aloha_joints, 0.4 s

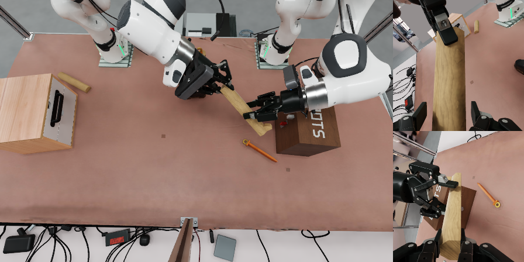R joints 18 27 37 -86 20 150 22, 516 130 435, 13 76 -64, 21 -65 -73, 28. L joints -6 7 -6 -112 -66 115 144, 570 203 385, 1 -85 -52, -83 29 -49, 65. Camera 836 32 936, -32 -1 -95, -2 100 0
[-0.111, 0.115, -0.100, -1.953, -1.147, 2.015, 2.512, 0.74, 0.309, 0.472, 0.650, -1.508, 0.357, 2.619, 0.382, 0.32]

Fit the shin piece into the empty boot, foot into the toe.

[-0.066, 0.079, -0.080, -1.952, -1.118, 1.944, 2.504, 0.73, 0.311, 0.469, 0.646, -1.509, 0.355, 2.617, 0.383, 0.00]
